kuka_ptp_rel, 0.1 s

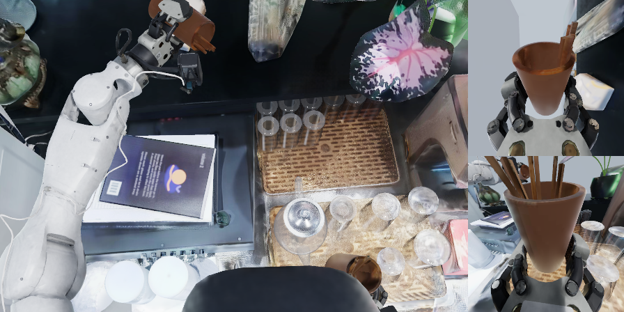R joints -149 -78 87 -132 -86 -7 -34, 246 -177 196, 96 25 15, 27 -96 -9, 76. L joints 14 -65 -36 -50 120 -4 24, 735 111 384, 74 -67 0, 0 0 -100, 72. Camera 149 -6 1067, 37 5 -93, -5 -100 -7

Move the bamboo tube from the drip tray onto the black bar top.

R: PTP_REL {A1 -0.05, A2 0.00, A3 0.03, A4 -0.09, A5 0.01, A6 0.00, A7 0.04}
R: GRIP(34.5)
L: GRIP(31.2)
